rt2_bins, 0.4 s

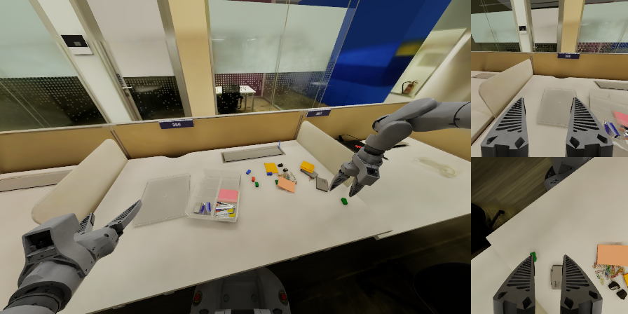R 456 -490 100, 0 0 -100, 41 91 0, 74. L 285 411 234, 86 32 -39, 35 -94 0, 119. Base. Camera 56 27 631, 78 0 -62, 0 -100 0

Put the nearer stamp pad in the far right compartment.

0 128 128 128 128 128 128 95 128 128 128 128 128 128 2 144 128 128
